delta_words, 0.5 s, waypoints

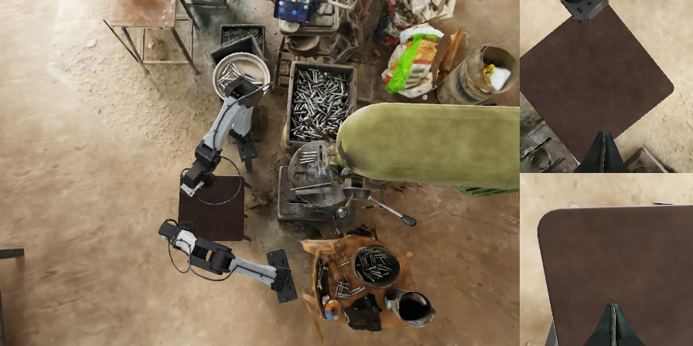R -341 1482 1, -10 99 14, 1 -14 99, 0. L -241 1234 181, -26 91 -33, -78 0 62, 0. Camera 1666, 0 98 19, 100 0 0

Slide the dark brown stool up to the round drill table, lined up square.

R left 78 down 10 near 6 tipnear 4 ccw 1 tipleft 4 L right 0
